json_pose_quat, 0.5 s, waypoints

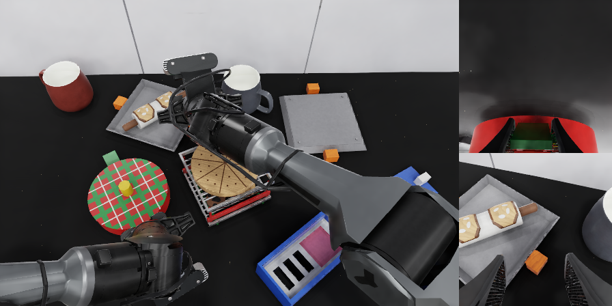R 462 32 131, 74 22 -64, 28 -96 0, 43. L 240 106 42, 49 27 -83, -51 86 -3, 26. Camera 16 -37 628, 56 0 -83, 1 -100 0
{"right": {"position": [0.462, 0.032, 0.131], "rotation": [0.063, -0.896, -0.129, -0.421], "gripper": 0.043}, "left": {"position": [0.240, 0.106, 0.042], "rotation": [0.285, -0.259, 0.920, 0.065], "gripper": 0.026}}

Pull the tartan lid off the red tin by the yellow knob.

{"right": {"position": [0.462, 0.031, 0.131], "gripper": 0.044}, "left": {"position": [0.284, 0.145, 0.110], "rotation": [0.262, -0.532, 0.805, -0.018], "gripper": 0.000}}
